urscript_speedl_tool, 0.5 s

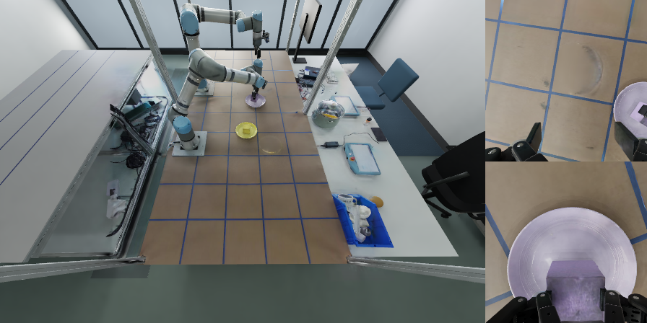R 124 945 1281, 0 100 0, -38 0 -93, 51. L 134 711 1508, 8 99 12, 19 10 -98, 87. Camera 1009, 0 86 51, 100 0 0

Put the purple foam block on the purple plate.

speedl(in_tool([0.000, 0.001, 0.015, 0.00, 0.00, 0.00]), a=5) # right
rq_move(1) # right
speedl(in_tool([0.000, 0.000, 0.000, 0.00, 0.00, 0.00]), a=5) # left
rq_move(1) # left
